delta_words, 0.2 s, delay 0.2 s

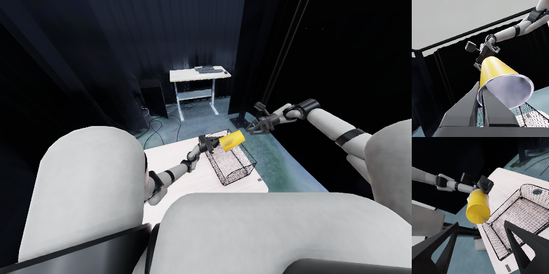R 219 394 422, -87 44 -21, 9 57 82, 89. L 87 441 421, 89 -42 19, 34 32 -88, 5. Base. Camera 749, 0 72 70, 100 0 0

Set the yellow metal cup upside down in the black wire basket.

R left 2 near 1 tipaway 0 open 1 L right 2 up 1 away 1 tipaway 0 close 5 B500500500
